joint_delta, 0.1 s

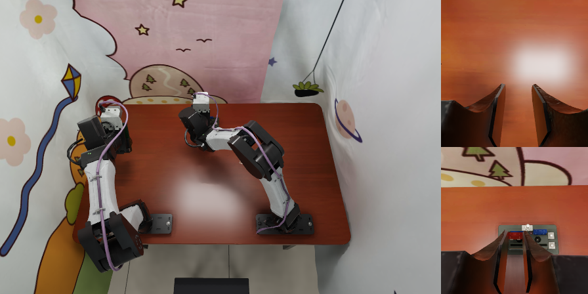R joints 47 119 70 18 42 23, 429 54 68, 92 0 -39, -1 -100 -2, 18. L joints 23 55 41 -28 18 16, 267 320 149, 76 0 -65, 0 -100 1, 33. Camera -179 -43 970, 46 2 -89, 1 -100 -2

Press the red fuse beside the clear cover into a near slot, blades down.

R500507504465481501482 L500500500500500500499
